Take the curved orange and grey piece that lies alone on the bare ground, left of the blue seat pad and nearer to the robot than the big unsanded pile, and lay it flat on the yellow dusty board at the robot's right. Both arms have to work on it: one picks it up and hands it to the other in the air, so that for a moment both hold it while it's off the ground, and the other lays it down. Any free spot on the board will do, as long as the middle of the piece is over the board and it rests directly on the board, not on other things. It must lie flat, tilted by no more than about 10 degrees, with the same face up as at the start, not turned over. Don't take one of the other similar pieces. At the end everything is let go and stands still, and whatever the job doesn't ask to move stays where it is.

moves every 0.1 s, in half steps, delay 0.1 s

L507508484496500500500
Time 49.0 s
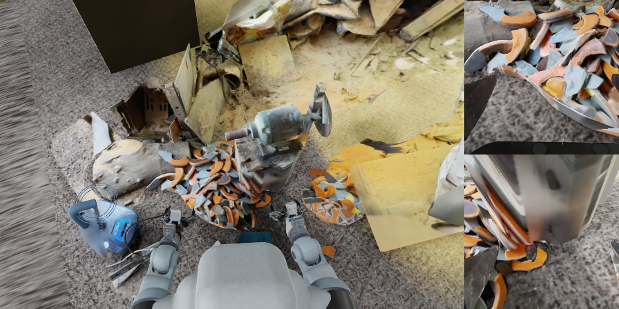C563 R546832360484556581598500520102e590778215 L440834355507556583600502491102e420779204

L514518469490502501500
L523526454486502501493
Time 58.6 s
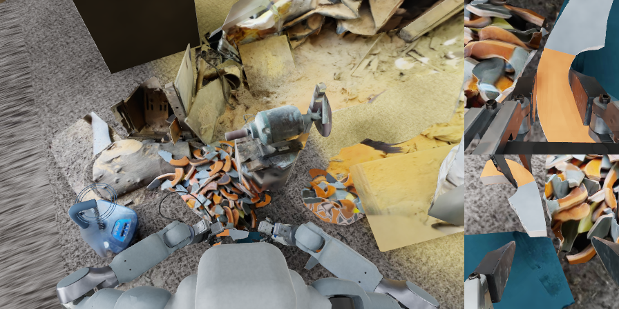C563 R514836327440576525528491596074e626757251 L487852329556580520536498407030e379759260

R492506493498490496494 L518500505500512500490e506496533
R490504497500492498500 L519496511502512498490e503494534
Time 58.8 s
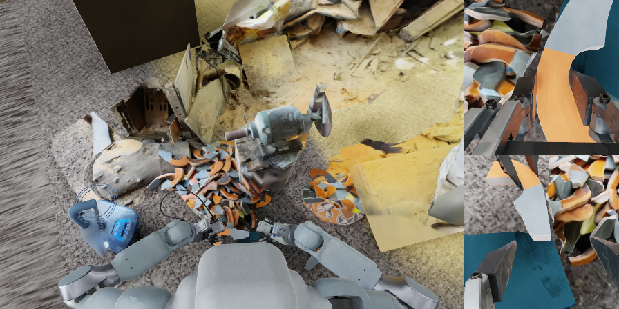C563 R514836326440577523526492596071e626757252 L488852328557580518533498406030e379759262

R490504497500494498500 L511498511502510498490
R490506495498494498500 L512500505500508500490
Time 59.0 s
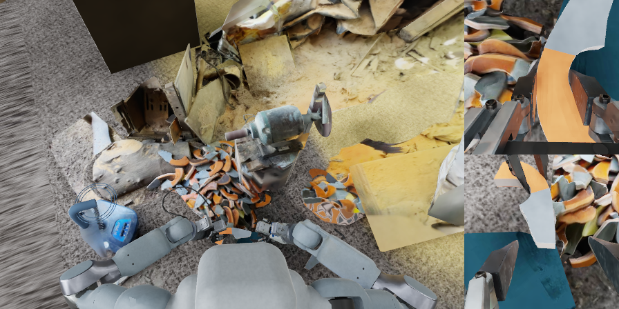C563 R513837326440578521522491597068e625758254 L490851330558580516528499404030e380758265

R492504495498494498500 L512500507500508500490
R494504498498494498500 L516498507502508498490
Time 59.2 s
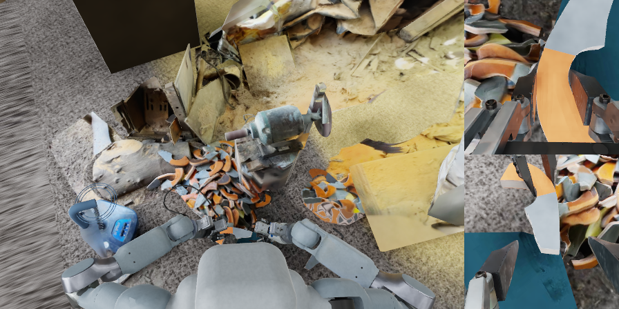C563 R512837325440578519520492598068e625758255 L492851330559580514525498403030e381759267

R494504498 L510500507502506500490
L504500500
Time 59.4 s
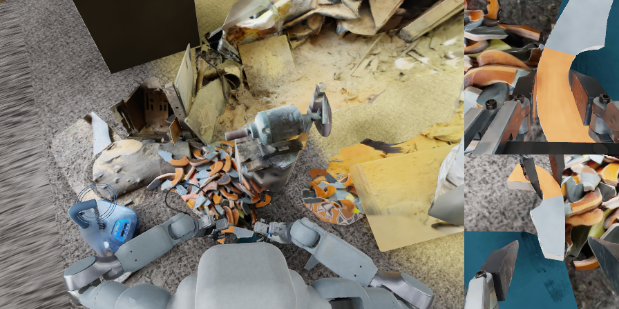C563 R511837325440578518519492598068e624759256 L493851331559579514524499403030e381759268

Re504494506
Re504494506
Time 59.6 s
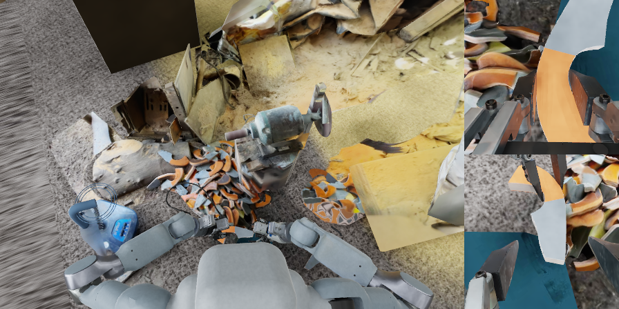C563 R511837325440578517519492598068e624759256 L493851331559579513523499403030e382759268

hold
hold
